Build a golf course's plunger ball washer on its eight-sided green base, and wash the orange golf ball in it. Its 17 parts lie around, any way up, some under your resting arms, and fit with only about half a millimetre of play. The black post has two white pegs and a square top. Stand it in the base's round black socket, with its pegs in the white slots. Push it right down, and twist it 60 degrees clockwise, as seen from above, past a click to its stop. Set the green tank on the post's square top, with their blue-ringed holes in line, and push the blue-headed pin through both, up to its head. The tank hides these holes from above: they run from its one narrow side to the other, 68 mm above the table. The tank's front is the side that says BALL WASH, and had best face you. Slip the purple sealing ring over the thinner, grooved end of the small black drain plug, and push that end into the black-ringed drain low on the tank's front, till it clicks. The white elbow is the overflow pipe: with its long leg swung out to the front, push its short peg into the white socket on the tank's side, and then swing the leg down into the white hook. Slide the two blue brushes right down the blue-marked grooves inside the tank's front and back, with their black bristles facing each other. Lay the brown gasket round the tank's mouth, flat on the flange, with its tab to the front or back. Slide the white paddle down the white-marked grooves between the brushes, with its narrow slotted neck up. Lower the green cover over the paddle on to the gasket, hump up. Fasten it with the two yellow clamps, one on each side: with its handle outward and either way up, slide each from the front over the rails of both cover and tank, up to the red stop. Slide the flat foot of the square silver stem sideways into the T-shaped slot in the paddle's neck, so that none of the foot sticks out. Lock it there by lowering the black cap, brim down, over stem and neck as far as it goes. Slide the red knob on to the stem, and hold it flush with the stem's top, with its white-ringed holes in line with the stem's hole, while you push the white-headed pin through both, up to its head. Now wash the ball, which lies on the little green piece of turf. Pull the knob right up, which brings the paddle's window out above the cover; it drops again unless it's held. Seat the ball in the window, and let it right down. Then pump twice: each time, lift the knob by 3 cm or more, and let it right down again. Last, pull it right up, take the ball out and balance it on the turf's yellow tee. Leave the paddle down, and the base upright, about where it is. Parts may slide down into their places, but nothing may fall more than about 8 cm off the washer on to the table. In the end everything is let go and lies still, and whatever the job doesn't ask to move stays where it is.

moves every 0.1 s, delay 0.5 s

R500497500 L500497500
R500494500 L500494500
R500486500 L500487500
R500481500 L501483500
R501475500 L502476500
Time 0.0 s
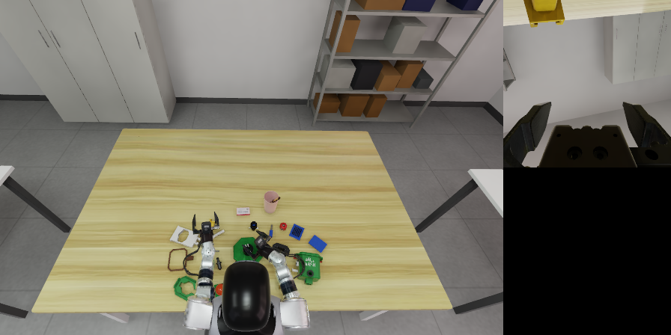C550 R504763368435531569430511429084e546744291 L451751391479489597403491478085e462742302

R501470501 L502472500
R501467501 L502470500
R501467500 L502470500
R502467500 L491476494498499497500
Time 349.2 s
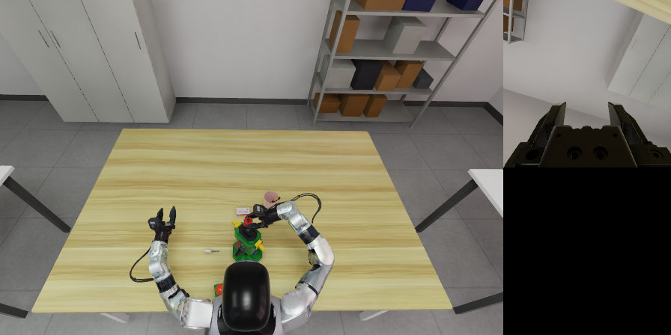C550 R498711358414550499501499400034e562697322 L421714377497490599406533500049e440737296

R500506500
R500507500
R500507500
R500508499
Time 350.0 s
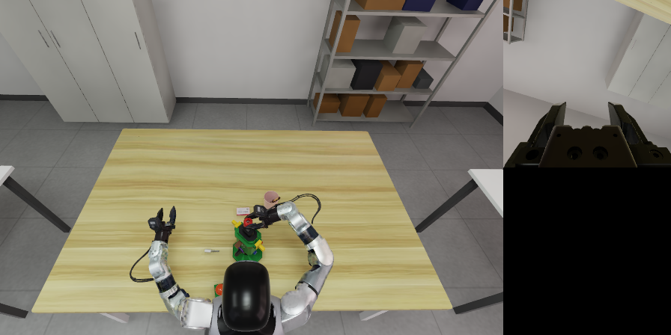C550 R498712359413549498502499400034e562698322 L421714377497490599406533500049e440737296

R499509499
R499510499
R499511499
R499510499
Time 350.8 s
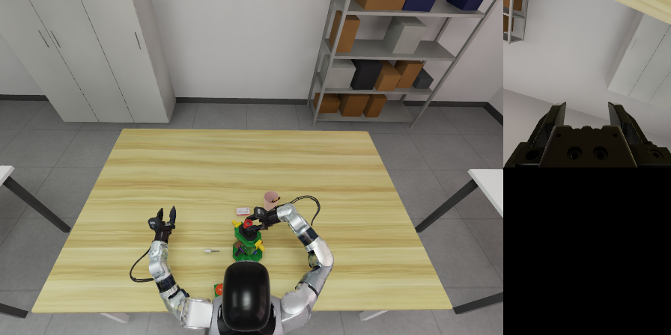C550 R499716359413549498502500400034e562700322 L421714377497490599406533500049e440737296

R498505499
R499504499
R499504499
R499504499
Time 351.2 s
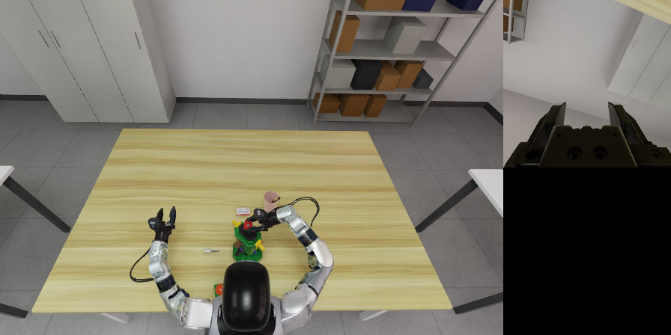C550 R499718359413549498502499400034e562702321 L421714377497490599406533500049e440737296

R500504499
R500503499
R500502499
hold
hold
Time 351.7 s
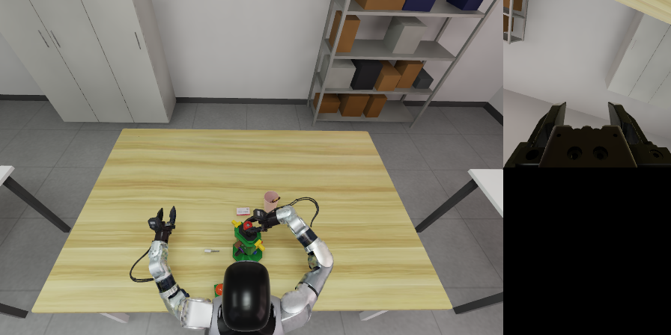C550 R498719359413549498502500400034e562702321 L421714377497490599406533500049e440737296

R499499500500500500515
R499499500500500500515
R500500500500500500513
hold
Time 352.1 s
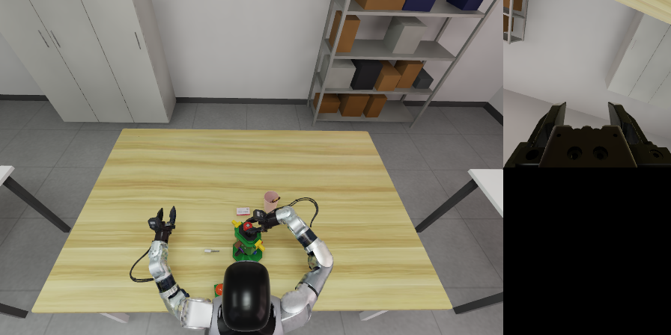C550 R498720359413549498502499400034e562702321 L421714377497490599406533500049e440737296

hold
hold
hold
hold
hold
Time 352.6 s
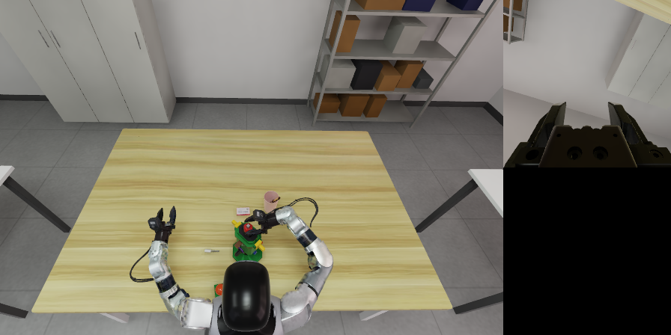C550 R498720359413549498502499400047e562703321 L421714377497490599406533500049e440737296

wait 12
R499500501501506504500
R499500502503513509500
R498498502504517512500
R497494501505517513500
R496493501505517513500
R497493502505518513500
R497493502506518513500
R498493502506518513500
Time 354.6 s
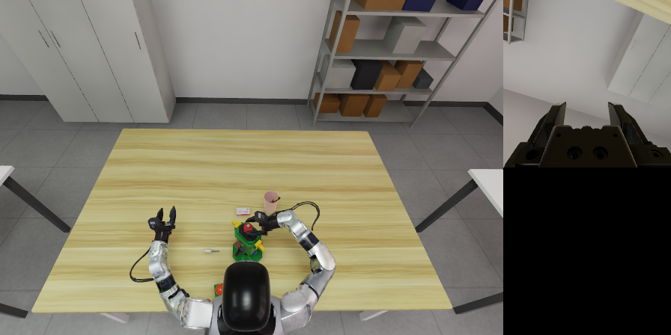C550 R499722359411545507492501400047e565705319 L421714377497490599406533500049e440737296

R499494502506518513500
R499494502506518513500
R498494502506518513500
R499495502506518512500
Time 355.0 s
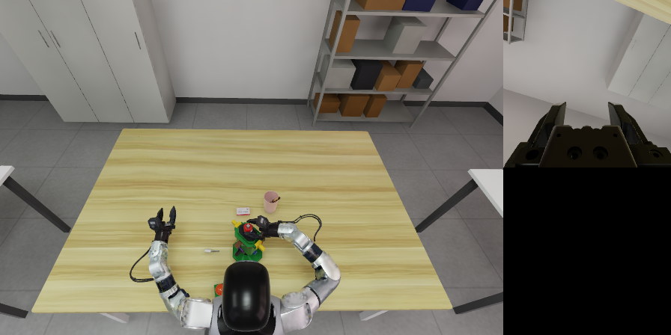C550 R498722360410532529470503405047e569711312 L421714377497490599406533500049e440737296

R500496503506518512500
R500497502506518512500
R499498500504512507500
R499499498502505503500
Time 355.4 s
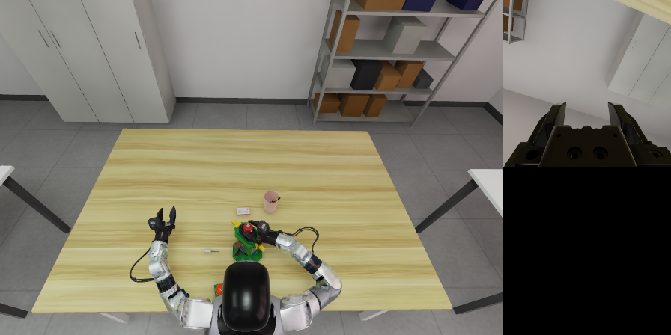C550 R498722361416518551449502414047e570718307 L421714377497490599406533500049e440737296

R499501498
R498502497
R498503497
R498503497
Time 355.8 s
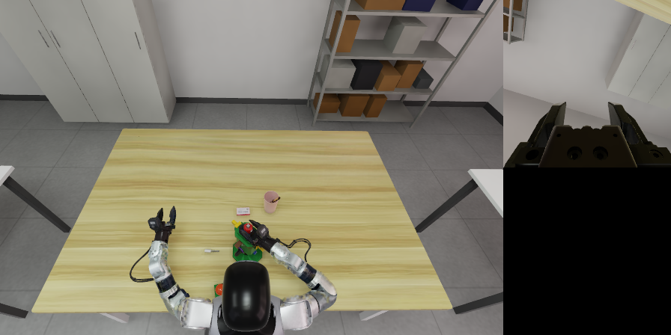C550 R499721363428503569431499428047e568726303 L421714377497490599406533500049e440737296

R499502498
hold
R499500499500500500460
R500500500500500500460
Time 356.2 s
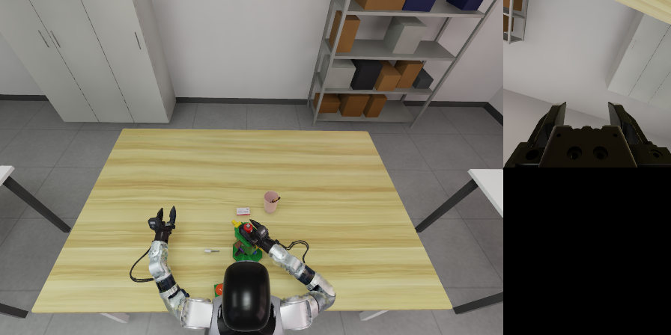C550 R499720363430501571429499430047e567727303 L421714377497490599406533500049e440737296

R500500499500500500466
R500500500500500500467
R500500500500500500468
R500500500500500500467
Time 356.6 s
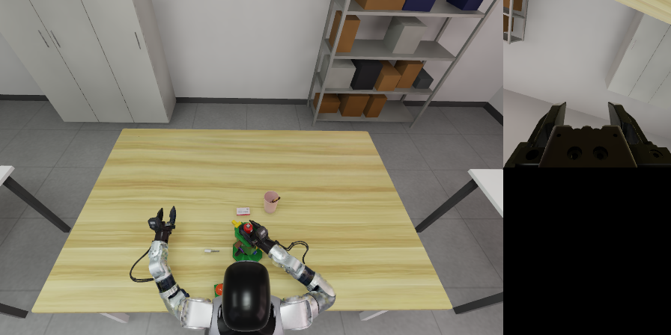C550 R498721362429501571429498429041e567727302 L421714377497490599406533500049e440737296

hold
hold
hold
hold
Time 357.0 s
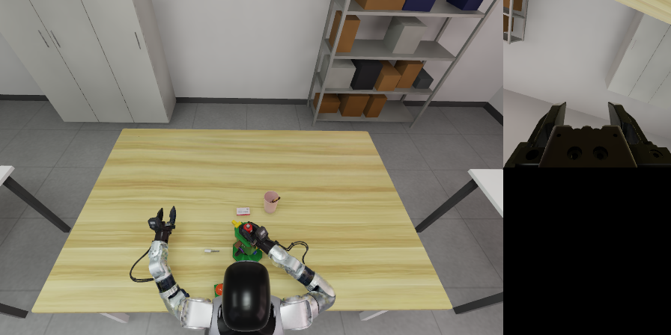C550 R498721362429501571429498429033e567727302 L421714377497490599406533500049e440737296

R500497500
R500495500
R500493500
R501491501
R501493501
R501496501
R501498501
R501497500
R501497501
R500498501
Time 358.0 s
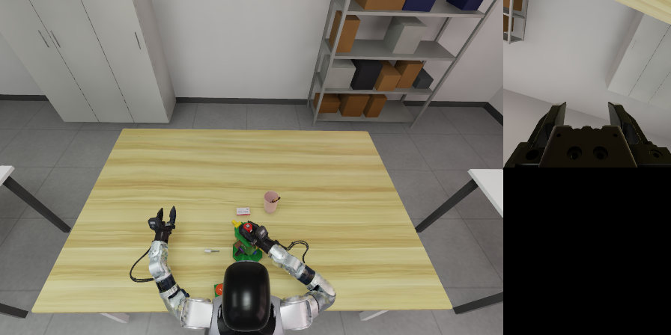C550 R498719362429501571429499429033e567727303 L421714377497490599406533500049e440737296

R500499501
hold
hold
L503504502498502500476
L506507503497503501476
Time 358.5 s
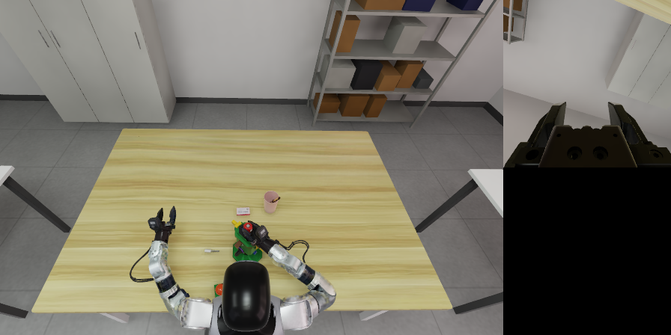C550 R498718362429501571429499429033e567726303 L421714377497490599406533500049e440737296

L511514506495506502486
L514518507493508503500
L524532509487514509500
L533543510483520515500
L535547506481524522500
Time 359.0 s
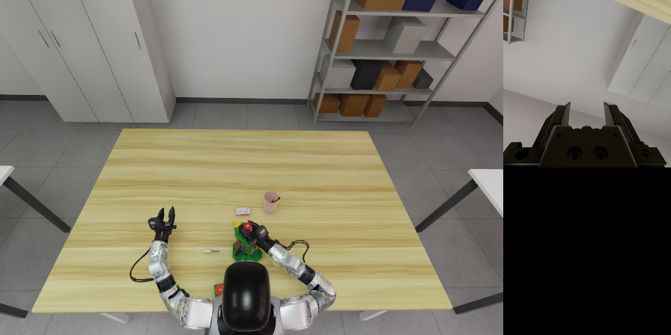C550 R498718362429501571429499429033e567726303 L422715377497491600406534501033e440737296

L532544500482525525500
L526537494484525528500
L521533491485524529500
L515529488487524530500
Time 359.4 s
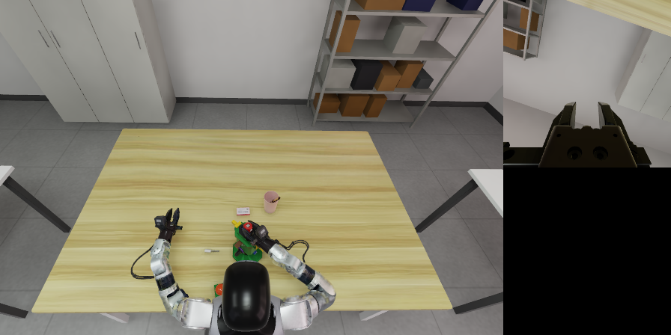C550 R498718362429501571429499429033e567726303 L428722379511501599405528510026e438735296

L511527486487524530500
L506527484487524530500
L503526482486524530500
L500528479485524530500
